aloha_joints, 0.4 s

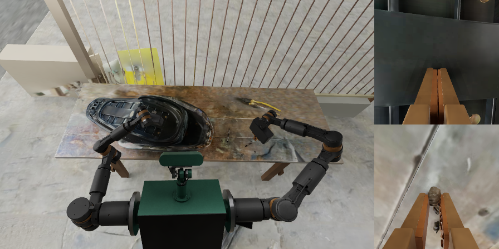R joints 41 43 142 93 98 -61 -77, 468 -485 42, 1 0 -100, -88 -47 -1, 8. L joints -19 90 -32 -78 -55 105 -47, 561 168 111, 33 -11 -94, -30 -95 0, 0. Camera -139 6 1196, 53 -4 -85, -3 -100 2
[-0.323, 1.568, -0.559, -1.360, -0.957, 1.832, -0.815, 0.00, 0.710, 0.748, 2.481, 1.615, 1.710, -1.056, -1.347, 0.10]

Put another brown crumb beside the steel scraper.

[-0.323, 1.568, -0.559, -1.360, -0.957, 1.832, -0.815, 0.00, 0.699, 0.744, 2.477, 1.616, 1.700, -1.044, -1.348, 0.00]
